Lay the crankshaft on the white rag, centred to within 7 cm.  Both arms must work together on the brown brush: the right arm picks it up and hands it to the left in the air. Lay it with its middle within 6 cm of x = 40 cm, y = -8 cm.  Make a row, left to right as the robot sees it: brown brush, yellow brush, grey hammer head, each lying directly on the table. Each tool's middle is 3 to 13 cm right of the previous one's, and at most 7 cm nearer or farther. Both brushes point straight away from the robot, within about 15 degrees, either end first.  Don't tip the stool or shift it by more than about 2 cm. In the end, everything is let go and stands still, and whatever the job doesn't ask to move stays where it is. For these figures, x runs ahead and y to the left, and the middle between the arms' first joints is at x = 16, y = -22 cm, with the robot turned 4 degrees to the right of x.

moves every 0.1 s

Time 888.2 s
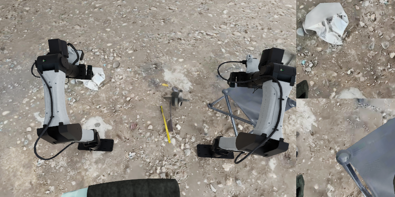C562 R608659358501588547600501494098 L416659370502587548600501494098

L515504500500501498500
L529508500500503497500
L540510500500503495500
L541507498501501495500
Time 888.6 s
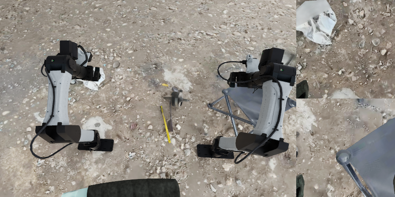C562 R608659358501588547600501494098 L427663370508589545599498487098

L540506498502500495500
L539506498501499494500
L539507498501499494500
L539507498501498494500
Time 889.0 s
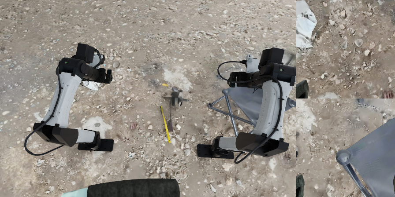C562 R608659358501588547600501494098 L440666370514589544598493483098

L539508498501499494500
L538507498501498494500
L538508498500499494500
L539509499499499494500
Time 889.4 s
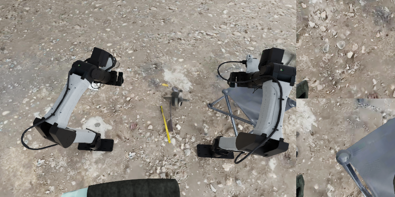C562 R608659358501588547600501494098 L454670369520587544597488479098

L539511501499499494500
L540514501498499495500
L540514501498499495500
L540513501498500495500
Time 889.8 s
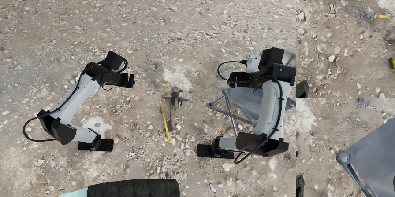C562 R608659358501588547600501494098 L468673368527586542595482475098

L540513501498500495500
L540514500498500495500
L541514500498500495500
L540514500498500496500
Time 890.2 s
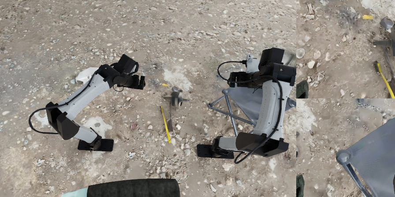C562 R608659358501588547600501494098 L484678368534585540593476472098

L540514500498500496500
L541513500498501495500
L542511501499501495500
L543510501499501494500
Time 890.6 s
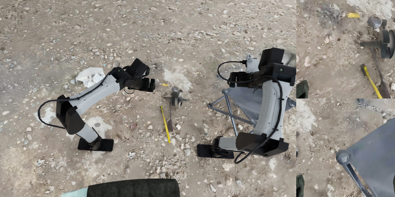C562 R608659358501588547600501494098 L498684367538585537591472469098

L544508501499502494500
L544505502499502493500
L546503502499502492500
L547504501499502492500
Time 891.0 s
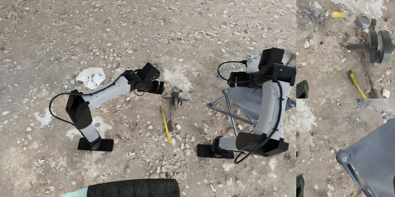C562 R608659358501588547600501494098 L509690367541584535589469468098

L546507501499502492500
L546510500499502493500
L540511500499502494500
L535510500500501495500
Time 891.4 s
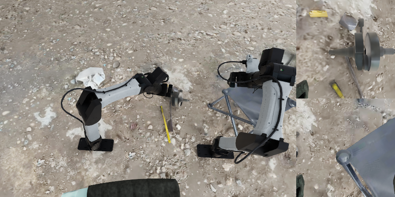C562 R608659358501588547600501494098 L523697367546583532587465466098

L529507501500500496500
L525504501501500496500
L523501502501499496500
L519499502501499497500
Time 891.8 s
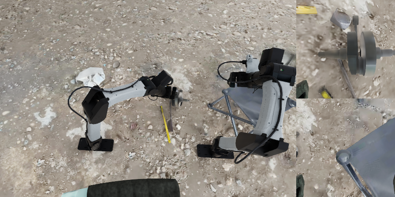C562 R608659358501588547600501494098 L528702366547583531586464465098

L516496503501499497500
L514495504502499497500
L514495504502499497500
L515497504502499497500
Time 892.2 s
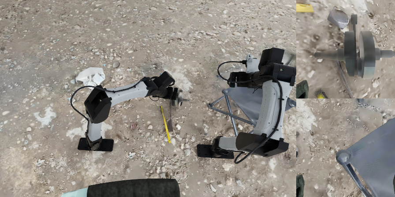C562 R608659358501588547600501494098 L531704366547583530586463466098

L515498504502499497500
L514498504502499497500
L512495503502499497500
L510493503502499498500
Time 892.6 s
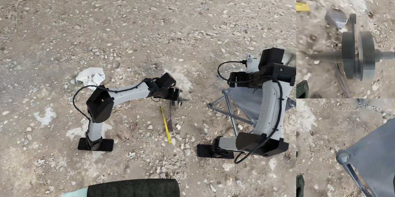C562 R608659358501588547600501494098 L532706366548583530586463466098

L509492503502499498500
L509492504502499498500
L508492503502500498500
L508492503502500498500
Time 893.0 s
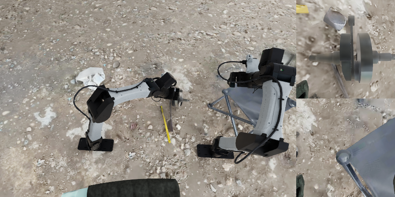C562 R608659358501588547600501494098 L533705366548582531586463466098

L506494502
L504496502
L502499501
hold
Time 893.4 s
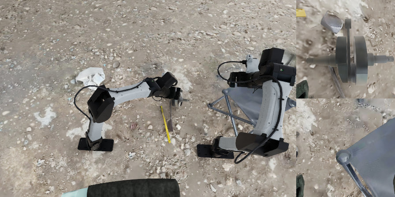C562 R608659358501588547600501494098 L534704367549581532586462465098

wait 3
L509511504500499499500
L517523509
L519532510499498501500
L516532508499498502500
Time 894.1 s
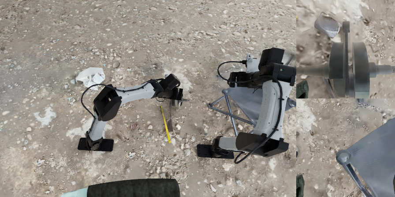C562 R608659358501588547600501494098 L539710369549581532586461466098

L515524508
L511513507
L508508505
L504503503
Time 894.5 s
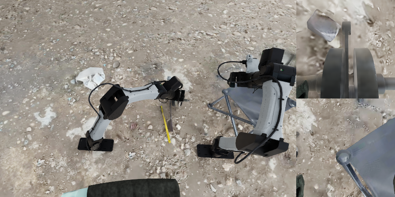C562 R608659358501588547600501494098 L544717371548581533586462467098

L502501502
hold
hold
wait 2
L500500500500500500460
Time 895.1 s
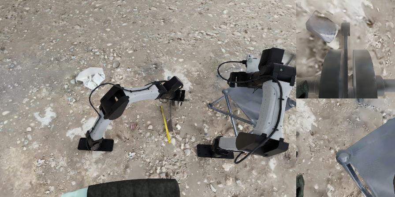C562 R608659358501588547600501494098 L544717371548581533586462467088

L500500500500500500460
L500501500500500500460
L500500500500500500460
L501499499499501499460
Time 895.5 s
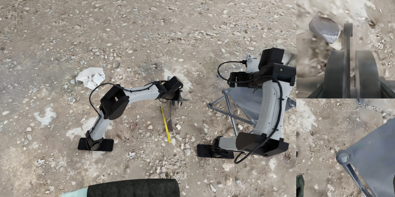C562 R608659358501588547600501494098 L543717372547581534587463468050

L502499498499501499460
L502499498499501499460
L504478503
L507456507
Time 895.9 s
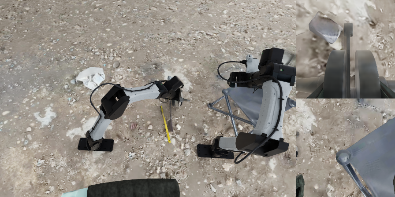C562 R608659358501588547600501494098 L544717372545583533588465468050

L504434509
L501414510503501495490
L504415510506501491490
L510417514509500485490
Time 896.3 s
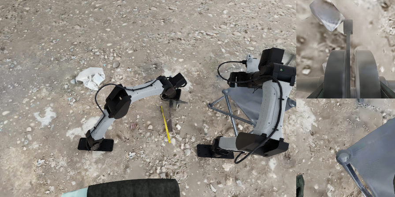C562 R608659358501588547600501494098 L540717368533591523592474469050

L515417519512499482490
L515417519512499481490
L515417519513499481490
L514417519513499481490
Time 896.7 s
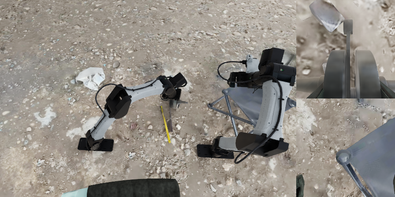C562 R608659358501588547600501494098 L541717369534591523591474469050

L514419518512499482490
L512422515511499483490
L501410509510499485490
L497422501508500489490
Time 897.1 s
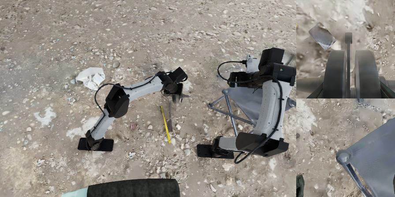C562 R608659358501588547600501494098 L543707374540587528590469470050

L486414495506501491490
L488424493506501491490
L486419493506501491490
L490428494506501490490
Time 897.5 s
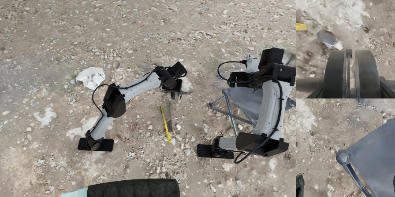C562 R608659358501588547600501494098 L540698374539587529590470469050

L487423493506501490490
L490433493505501490490
L491441492505501491490
L495448492505501490490
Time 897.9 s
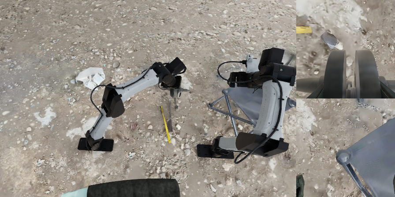C562 R608659358501588547600501494098 L538692375540587530590470469050

L495451492504501491490
L495452491504501491490
L496452491504501491490
L496453492504501491490
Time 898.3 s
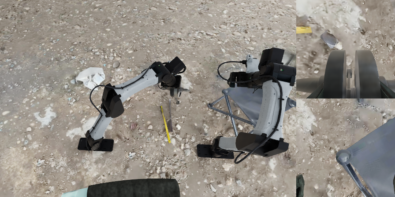C562 R608659358501588547600501494098 L538690374541586530590469468050

L497458493504501492490
L498467495503500493490
L500479498503500495490
L501494499
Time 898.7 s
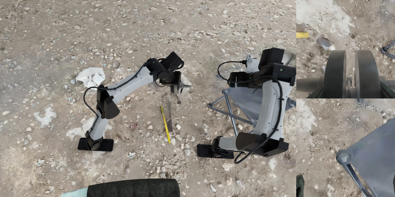C562 R608659358501588547600501494098 L537678373548582533587463467050

L502506501
L503513501
L503513501
L502513502
L502513502
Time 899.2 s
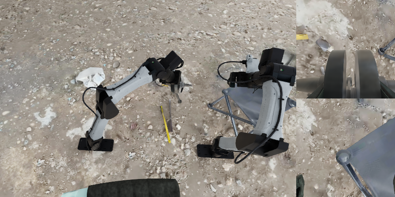C562 R608659358501588547600501494098 L537677373549581533586462466050

L501513501498500502490
L501514501498500503490
L501514501498500503490
L501513501498500503490
L486514502498495503490
L471514503498490502490
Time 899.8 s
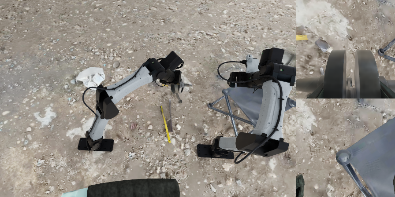C562 R608659358501588547600501494098 L537679373549581533586462467050

L456513502498486503490
L442498501499483502490
L438475505504481498490
L441459508508480494490
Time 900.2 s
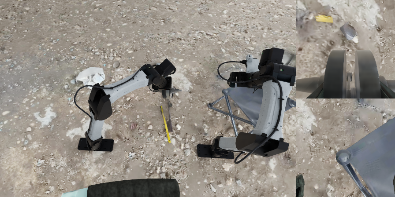C562 R608659358501588547600501494098 L525692373537587531593468481050

L442457508509481494490
L442468506507481496490
L443483504504482499490
L444494504502481501490
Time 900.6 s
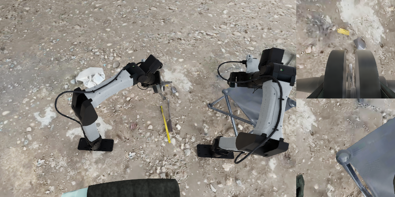C562 R608659358501588547600501494098 L508682376535583544593462497050

L445499504502481502490
L444498505503481502490
L443494505504481501490
L443491506505481501490
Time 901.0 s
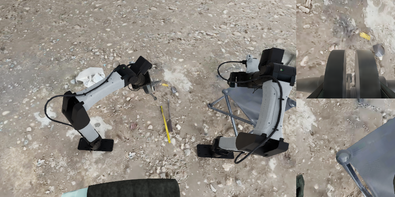C562 R608659358501588547600501494098 L493684376527584547592464512050

L443490507505480501490
L443493507505480502490
L443497506504480503490
L442501505503480504490
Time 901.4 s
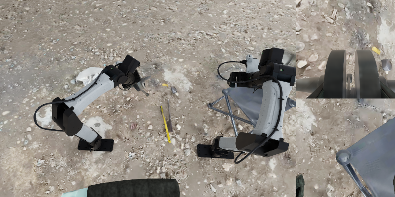C562 R608659358501588547600501494098 L481682378521583552589461525050

R490506498501500500460 L442502504502480504490
R479513495501500500460 L442502504502480505490
R471517491501500500468 L442502503502480505490
R471515489503501500485 L441503502502481506490
